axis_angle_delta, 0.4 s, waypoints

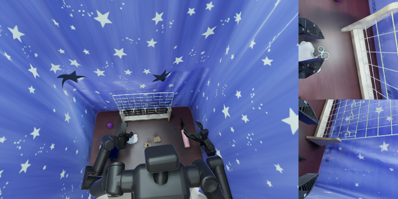R 371 -277 255, 87 35 -34, 37 -93 0, 108. L 367 238 94, 51 -8 -86, -17 -98 -1, 50. Camera 7 35 1316, 49 0 -87, -5 -100 -2

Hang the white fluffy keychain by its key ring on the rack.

right position: 0.0 0.0 0.1
left position: 1.4 -1.6 -2.9; rotation: 0.11 0.98 0.14 4.4; gripper: 5.0
